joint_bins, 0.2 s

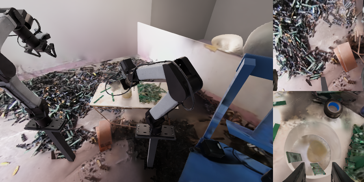R joints 42 65 37 -19 14 1, 261 -131 124, 65 26 -71, 52 -84 16, 31. L joints 13 77 98 -84 6 11, 273 351 305, 45 -1 -89, -1 -100 1, 98. Camera -396 -239 599, 78 6 -63, 8 -100 0

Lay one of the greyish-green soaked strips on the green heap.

128 128 128 128 128 128 0 128 128 128 128 128 128 255
